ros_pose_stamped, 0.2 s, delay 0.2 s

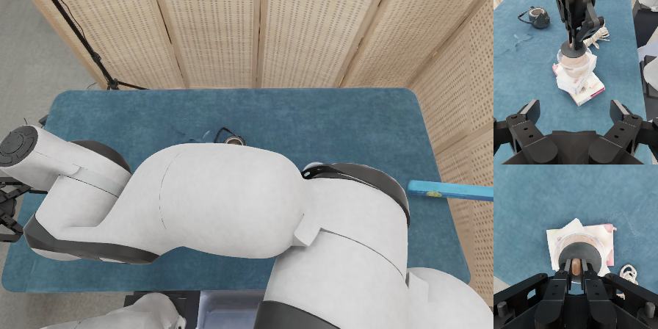R 291 337 180, -1 0 -100, 65 -76 0, 10. L 256 493 215, 15 -69 -71, -98 -22 0, 85. Camera 140 -3 854, 37 2 -93, 5 -100 0
right_pose: {position: {x: 0.2913, y: 0.3375, z: 0.1800}, orientation: {x: -0.937, y: -0.348, z: 0.003, w: 0.001}}
right_gripper: {position: 0.0103}
left_pose: {position: {x: 0.2563, y: 0.4930, z: 0.2147}, orientation: {x: 0.721, y: -0.578, z: 0.298, w: 0.240}}
left_gripper: {position: 0.0846}

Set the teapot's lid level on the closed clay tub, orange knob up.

right_pose: {position: {x: 0.2916, y: 0.3379, z: 0.1690}, orientation: {x: -0.938, y: -0.348, z: 0.003, w: 0.002}}
right_gripper: {position: 0.0000}
left_pose: {position: {x: 0.2561, y: 0.4931, z: 0.2147}, orientation: {x: 0.721, y: -0.578, z: 0.298, w: 0.240}}
left_gripper: {position: 0.0850}
